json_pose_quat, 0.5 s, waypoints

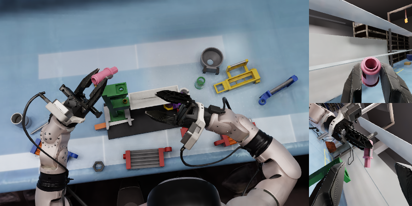R 270 17 295, 24 92 32, 38 -39 84, 61. L 334 134 329, 59 -70 41, -76 -65 -3, 21. Camera 86 37 952, 28 -3 -96, -10 -100 0
{"right": {"position": [0.270, 0.017, 0.295], "rotation": [0.092, -0.213, -0.543, -0.807], "gripper": 0.061}, "left": {"position": [0.334, 0.134, 0.329], "rotation": [0.342, 0.491, -0.237, 0.766], "gripper": 0.021}}

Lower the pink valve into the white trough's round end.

{"right": {"gripper": 0.060}, "left": {"position": [0.290, 0.104, 0.335], "rotation": [0.384, 0.427, -0.322, 0.753], "gripper": 0.000}}
